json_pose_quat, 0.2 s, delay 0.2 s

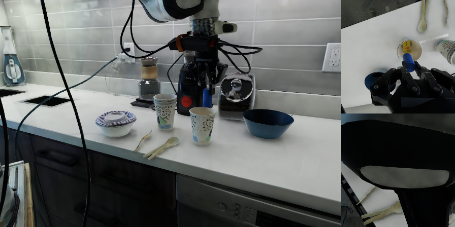R 632 -48 185, 13 1 -99, -25 97 -2, 30. Camera 158 -575 357, 50 80 -34, 84 -54 -2
{"arm": {"position": [0.632, -0.048, 0.185], "rotation": [0.065, -0.129, 0.990, -0.001], "gripper": 0.030}}

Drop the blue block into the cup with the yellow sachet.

{"arm": {"position": [0.624, -0.042, 0.188], "rotation": [0.075, -0.134, 0.988, 0.010], "gripper": 0.000}}
